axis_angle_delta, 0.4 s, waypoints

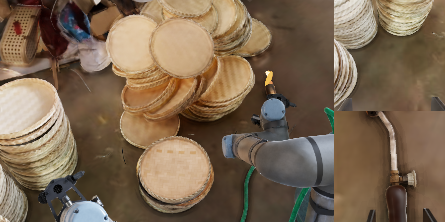R 392 -685 56, 19 -38 -90, -90 -44 0, 58. L 374 146 430, 50 0 -86, 1 -100 0, 88. Camera -93 210 1408, 47 -37 -80, -62 -79 0

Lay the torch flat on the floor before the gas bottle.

right position: 0.9 -1.1 -3.9; rotation: -0.27 0.36 0.89 0.1; gripper: 5.1
